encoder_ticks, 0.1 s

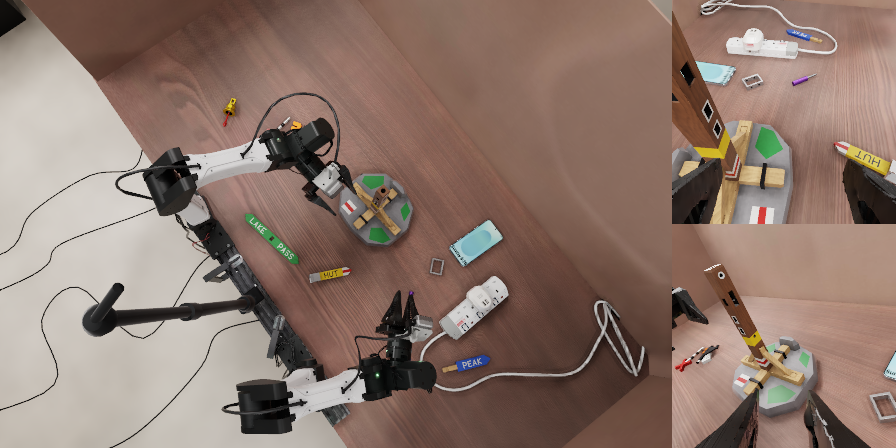R joints -26 67 34 1 -70 -11, 310 -225 223, 68 71 -19, 63 -70 -34, 24. L joints -11 90 61 -25 58 50, 331 49 196, 16 -88 -44, -98 -18 0, 70. Camera 181 -132 1406, 8 12 -99, 81 -58 0
1748,2808,2433,2062,1247,1925,24,1925,3077,2739,1759,2707,2623,70

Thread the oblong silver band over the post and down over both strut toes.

1745,2805,2428,2067,1244,1924,24,1841,3017,2696,1785,2630,2484,71
